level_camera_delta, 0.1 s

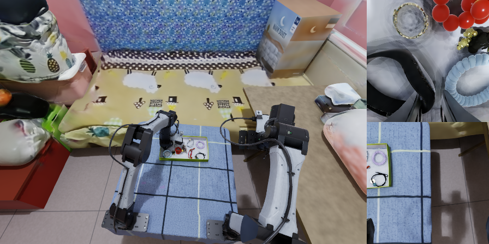R 289 542 344, 5 87 49, 100 -1 -8, 98. L -88 846 496, -5 99 -11, 9 -10 -99, 20. Camera 869, 2 78 63, 100 -2 0

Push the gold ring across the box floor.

R500500500500500500500 L515460515511478497499
